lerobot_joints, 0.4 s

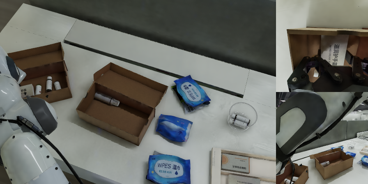R joints 55 64 -5 -67 5 131 102, 470 589 21, 0 0 -100, 81 59 0, 63. Camera -11 -160 1253, 47 17 -86, 34 -94 0
{"j1.pos": 54.6, "j2.pos": 63.5, "j3.pos": -4.5, "j4.pos": -66.8, "j5.pos": 5.0, "j6.pos": 130.8, "j7.pos": 102.2, "grip.pos": 76}

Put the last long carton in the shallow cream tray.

{"j1.pos": 54.7, "j2.pos": 63.5, "j3.pos": -4.6, "j4.pos": -66.8, "j5.pos": 5.0, "j6.pos": 130.8, "j7.pos": 102.2, "grip.pos": 27}
